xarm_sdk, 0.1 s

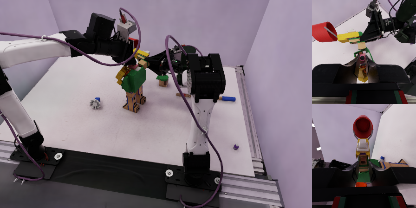R 411 -68 218, 41 91 2, 16 -5 -99, 31. L 344 -18 263, 68 -57 -46, -63 -78 3, 18. Camera -346 -219 727, 70 11 -71, 15 -99 0
right.set_servo_cartesian([411.3, -67.7, 218.4, -88.7, -9.2, -24.2])
right.set_gripper_position(282)
left.set_servo_cartesian([344.3, -17.7, 263.3, 176.5, -62.8, -36.1])
left.set_gripper_position(159)

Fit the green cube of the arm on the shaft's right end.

right.set_servo_cartesian([413.6, -64.1, 220.4, -87.4, -11.1, -24.5])
right.set_gripper_position(176)
left.set_servo_cartesian([341.1, -18.1, 251.8, 175.1, -60.6, -35.7])
left.set_gripper_position(32)
